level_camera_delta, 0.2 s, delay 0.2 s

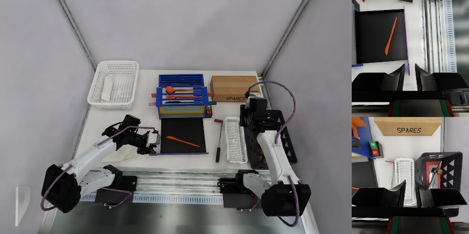R 338 783 445, 14 71 69, 99 -12 -8, 25. L -107 852 320, 79 61 -5, -5 -2 -100, 27. Camera 960, 0 86 51, 100 0 0

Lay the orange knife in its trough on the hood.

R500500500500500500499 L550505541502508513504
